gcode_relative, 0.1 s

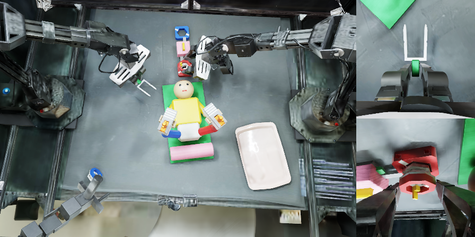R 160 8 41, 7 53 -85, -99 11 -1, 43. L 85 178 58, 0 -1 -100, -82 58 -1, 13. Camera -292 25 909, 28 0 -96, 5 -100 1

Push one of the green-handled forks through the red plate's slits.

T1 G91 G1 X0.0 Y0.0 Z0.4 A0.0 B0.0 C0.0 S0.0
T2 G91 G1 X3.4 Y-2.8 Z-1.0 A0.0 B0.1 C4.2 S0.0
